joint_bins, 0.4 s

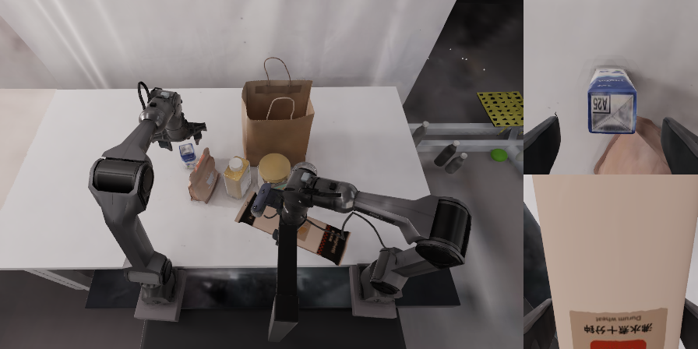R joints 69 84 -60 0 70 -3, 113 -57 140, 2 1 -100, 90 -43 2, 84. L joints -10 102 -81 3 63 -26, 384 258 135, 17 5 -98, 28 -96 0, 71. Camera -183 14 900, 51 0 -86, 0 -100 0

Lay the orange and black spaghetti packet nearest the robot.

132 153 131 129 102 98 106 128 128 128 128 128 128 175
